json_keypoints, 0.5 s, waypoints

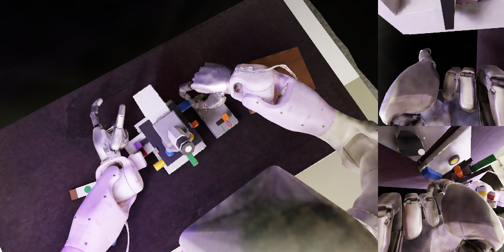R 458 -94 110, 7 49 -87, -99 -10 -13, 0, tips -48 -92 188, -44 -94 188, -28 -76 100, -9 -79 93, 9 -87 83. L 546 91 135, 56 -83 6, 67 41 -62, 95, tips -66 44 197, -67 156 197, -23 75 103, -3 77 97, 16 85 87. Camera 247 38 952, 17 -11 -98, -54 -84 0
{"right": {"points": [449.6, -153.3, 213.9, 467.7, -92.9, 111.3, 448.0, -94.9, 108.6], "thumb": [-48.4, -91.8, 187.8], "index": [-44.0, -93.9, 187.9], "middle": [-27.6, -76.5, 99.6], "ring": [-8.8, -79.1, 93.2], "little": [9.5, -86.9, 82.7]}, "left": {"points": [478.5, 189.8, 127.1, 584.4, 114.3, 99.1, 507.1, 67.1, 170.0], "thumb": [-65.8, 44.3, 197.2], "index": [-67.2, 155.8, 196.8], "middle": [-22.6, 75.3, 102.8], "ring": [-2.9, 77.2, 96.9], "little": [15.7, 84.6, 87.1]}}

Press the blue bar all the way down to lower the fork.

{"right": {"points": [451.5, -147.7, 207.4, 469.3, -86.9, 105.0, 449.6, -88.9, 102.3], "thumb": [-48.4, -91.7, 187.9], "index": [-43.9, -93.8, 187.8]}}
